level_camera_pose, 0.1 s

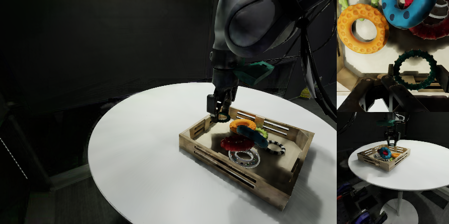R 162 288 465, 1 100 0, -72 1 -69, 63. Camera 369, -2 49 87, 100 4 0
R541572366501600500428501431063

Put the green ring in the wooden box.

R541573366501600500428501431023
